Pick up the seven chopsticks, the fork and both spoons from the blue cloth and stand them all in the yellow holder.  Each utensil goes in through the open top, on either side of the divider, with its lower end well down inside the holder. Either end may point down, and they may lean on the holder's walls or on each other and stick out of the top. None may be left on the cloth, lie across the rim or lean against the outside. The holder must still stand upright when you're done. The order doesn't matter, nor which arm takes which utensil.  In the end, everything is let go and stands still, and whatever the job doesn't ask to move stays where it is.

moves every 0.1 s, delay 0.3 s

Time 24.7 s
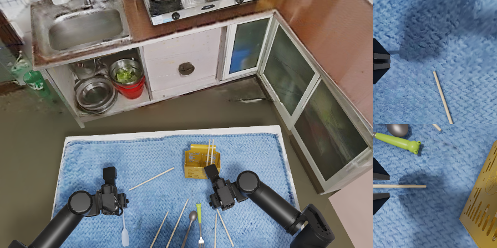C561 R530811326498600505593500536018e590740279 L434805328506598521599491512007e384735254

L540461530519508496494
L542462530519508496494
L542462530519508496494e517517511
L542463530518508495494e519517513
L542463530518508495494
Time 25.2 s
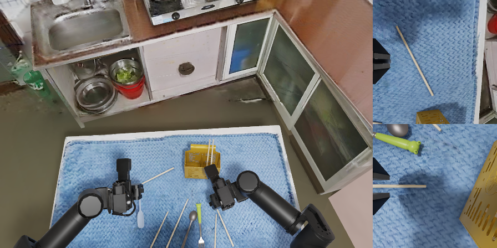C561 R530811326498600505593500536018e590740279 L453787342517585550598483494007e388738256

L541463530519508496494
L543464529518509496494
L542464529518508496494
L541464530518508496494
L542465528517508496494
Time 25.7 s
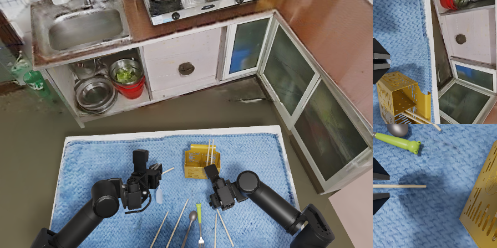C561 R530811326498600505593500536018e590740279 L474769357532563571595481474007e397745263

L541464528518508496494
L540464527518508496494e525507518
L538465526516508496494e526506518
L531466521514507496494
L523467517513505497494
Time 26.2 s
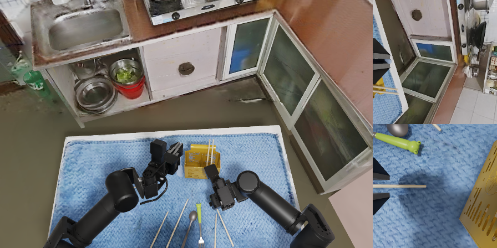C561 R530811326498600505593500536018e590740279 L495751371547534581588486455007e407748271

L512481508507502499494
L505494502
hold
hold
hold
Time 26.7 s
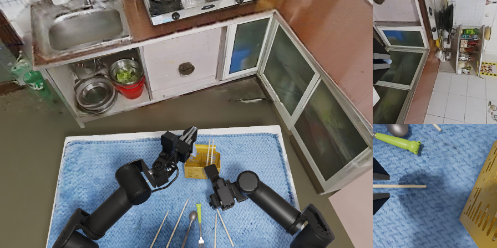C561 R530811326498600505593500536018e590740279 L505739377554518582584490447007e414749276

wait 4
L500514499
L500529497501500500494
L500529496
L500531495500500500494
L499532497
L500543495500500500494
L500540495
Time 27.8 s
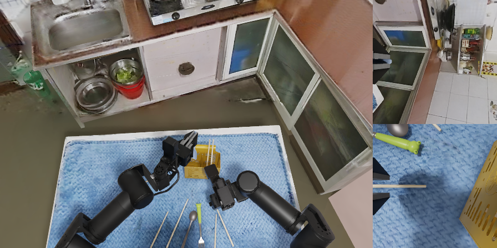C561 R530811326498600505593500536018e590740279 L505747377554515583584491447007e414752272

L501541494501500500494
L500538495e510513485
L501539494e512513485
L499538495501500500494
L499526497
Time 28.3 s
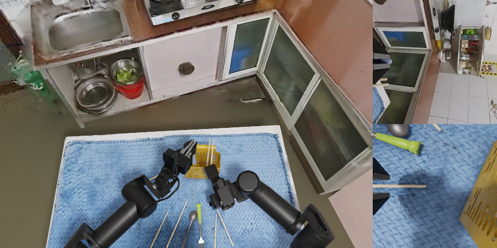C561 R530811326498600505593500536018e590740279 L505767375554514583584492446007e416756267

L500523497
L500520497
L500517497500500500514
L500508498500500500513
L501501499500500499511
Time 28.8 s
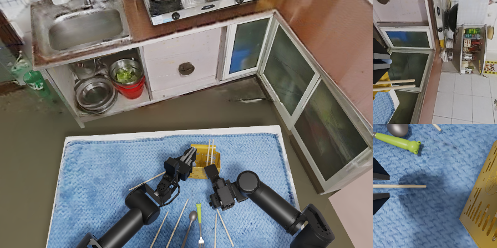C561 R530811326498600505593500536018e590740279 L505779374554512583584493446007e420760263

hold
hold
hold
hold
L493498494495502506500
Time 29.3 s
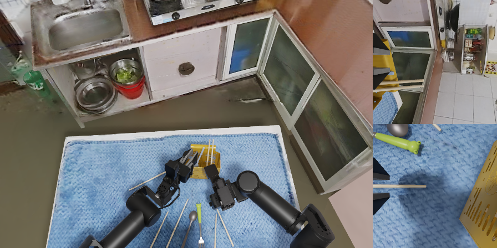C561 R530811326498600505593500536018e590740279 L505781373554512583584493446019e420760262

L487495488491505511500
L481492489491506513500
L480497491490506513500
L479503493489506513500
L479504495490506513500
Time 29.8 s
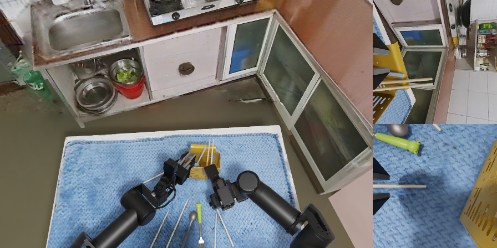C561 R530811326498600505593500536018e590740279 L501782369556529577581497442019e413756264

L479506497490506513500
L480508498490506513500
L480509498489506513500e497486517
L480511498489506513500
L480510501490505513500
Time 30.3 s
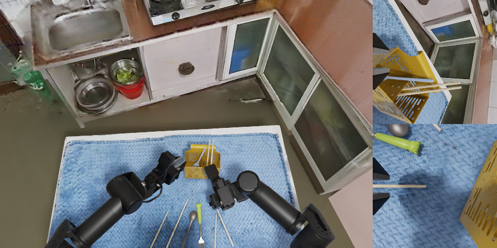C561 R530811326498600505593500536018e590740279 L491787365554557562574503433019e405747270

L481511501490505514500
L482512501489506514500
L483513500489506513500
L481513501489506513500
L482514501489506514500
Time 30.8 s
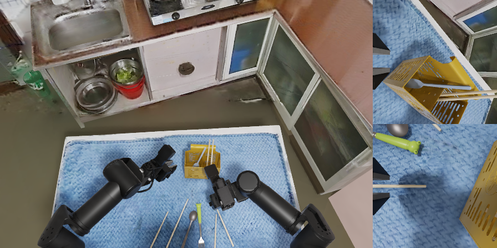C561 R530811326498600505593500536018e590740279 L481795364543580542565505424019e406739280

L482514502490506514500
L483515501489506514500
L488508502494503509500
L490506502495503507500
L488510500493503508500
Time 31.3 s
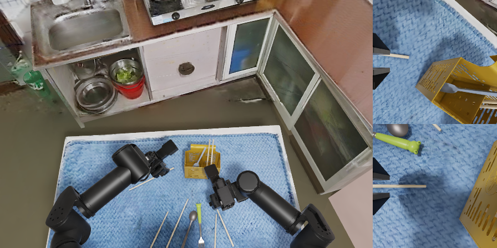C561 R530811326498600505593500536018e590740279 L472803363525595521555503417019e412730291

L489510502494503509500
L493504502497502506500
L494504502497502505500
L494505501496502505500
L495505501497502504500
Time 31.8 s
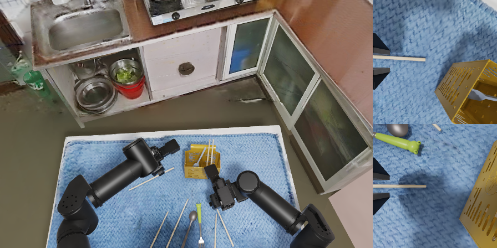C561 R530811326498600505593500536018e590740279 L468807363515598511551502414019e419725297

L495504502498502504500
L495504502497502504500
L496504501497502504500
L495503502498501504500
L497501502
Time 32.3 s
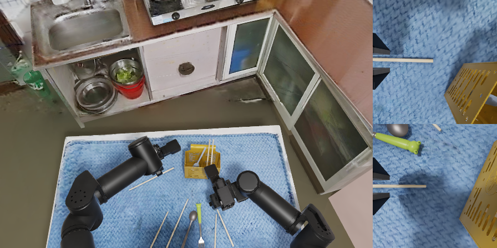C561 R530811326498600505593500536018e590740279 L466810363508600504548500412019e424723300

L499499502
hold
hold
hold
hold
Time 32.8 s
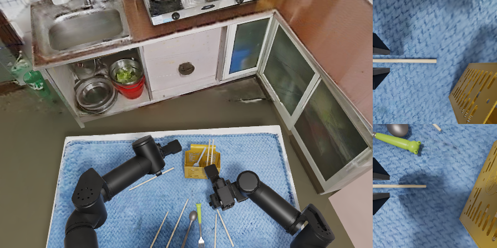C561 R530811326498600505593500536018e589740279 L464811363505600502547500412019e427722301

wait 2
R498515504498500499500
R496529508496500498500
R497521504497499498500
R499514503498500499500
R500516503
R500515501
R500511499
R500507499
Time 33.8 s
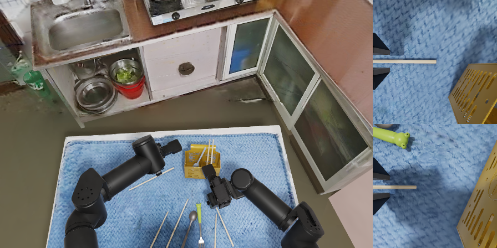C561 R528821329499600501593500536018e583741282 L464811363505600502547500412019e427722301

R501504498
R501502498499500499482
R501502498499500499482
R500502498499499500491
R500502498
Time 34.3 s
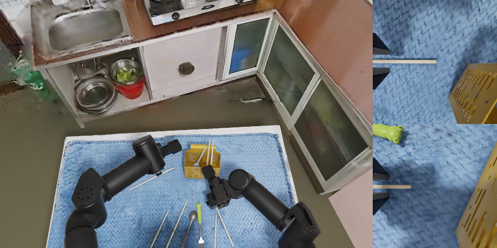C561 R529823330500600501593500536010e581741282 L464811363505600502547500412019e427722301

R500502498
R500501499
R500491500501500500496
R500480502502500501496
R499468510508500505496
